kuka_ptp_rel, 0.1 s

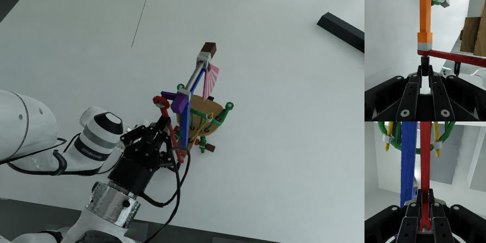R joints 67 9 17 -115 -85 79 -61, 334 73 354, 95 -31 -3, 31 94 -11, 11. L joints -22 7 -7 -148 -84 119 60, 304 52 48, -26 -85 -46, -10 -45 89, 14. Camera 140 8 756, 45 5 -89, 14 -99 1

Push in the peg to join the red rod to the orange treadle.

R: PTP_REL {A1 -0.02, A2 -0.03, A3 0.04, A4 -0.06, A5 0.00, A6 0.05, A7 0.00}
R: GRIP(27.6)
L: PTP_REL {A1 0.09, A2 0.01, A3 -0.05, A4 0.00, A5 -0.01, A6 -0.05, A7 0.01}
L: GRIP(25.1)
